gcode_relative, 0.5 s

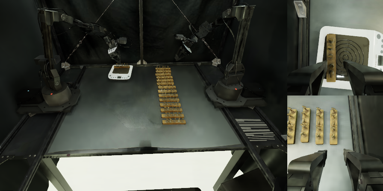R 363 -251 89, 2 64 -77, 100 -3 0, 27. L 338 159 86, -1 -43 -90, -100 0 1, 28. Camera -696 24 588, 79 -3 -62, -4 -100 -1

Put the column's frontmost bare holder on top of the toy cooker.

T1 G91 G1 X0.0 Y0.0 Z0.0 A0.0 B0.0 C0.0 S26.8
T2 G91 G1 X-61.9 Y-33.7 Z-3.2 A0.7 B-0.1 C0.2 S32.9
